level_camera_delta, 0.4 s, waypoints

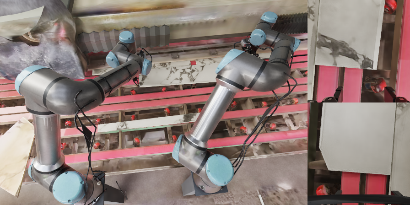R 598 917 864, 0 100 -1, -18 1 98, 75. L -149 914 732, 0 100 -1, 18 -1 -98, 67. Camera 1002, -2 86 50, 100 2 0

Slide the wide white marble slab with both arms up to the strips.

R501491499500500499512 L501495499500500499520
